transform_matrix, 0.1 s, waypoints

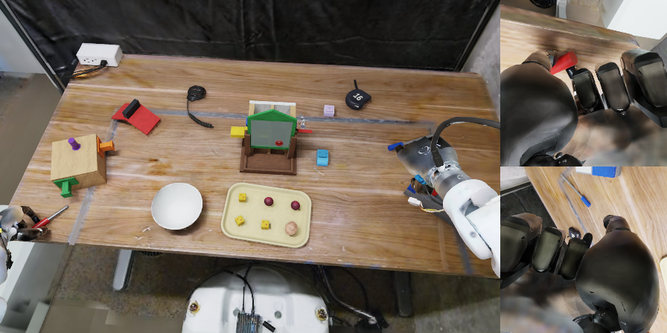R 437 -324 238, 28 -22 -93, -96 -14 -26, 28, tips 4 -138 243, 4 -175 243, 13 -139 144, 30 -147 139, 45 -146 122. L 363 603 9, 22 -15 -96, 55 84 0, 13, tips -35 148 234, -38 171 236, -17 145 149, 0 151 138, 18 158 128. Camera 38 19 900, 52 2 -86, 4 -100 0
right matrix: 0.079 -0.956 0.283 0.437 -0.965 -0.144 -0.220 -0.324 0.251 -0.256 -0.933 0.238; gripper: 0.028; thumb: 0.004 -0.138 0.243; index: 0.004 -0.175 0.243; middle: 0.013 -0.139 0.144; ring: 0.030 -0.147 0.139; little: 0.045 -0.146 0.122
left matrix: -0.807 0.547 0.224 0.363 0.526 0.837 -0.150 0.603 -0.269 -0.003 -0.963 0.009; gripper: 0.013; thumb: -0.035 0.148 0.234; index: -0.038 0.171 0.236; middle: -0.017 0.145 0.149; ring: 0.000 0.151 0.138; little: 0.018 0.158 0.128

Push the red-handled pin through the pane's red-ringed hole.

right matrix: 0.078 -0.954 0.289 0.437 -0.965 -0.144 -0.217 -0.324 0.249 -0.262 -0.932 0.237; gripper: 0.030; thumb: 0.005 -0.140 0.242
left matrix: -0.809 0.541 0.230 0.362 0.518 0.841 -0.157 0.602 -0.278 -0.008 -0.961 0.008; gripper: 0.000
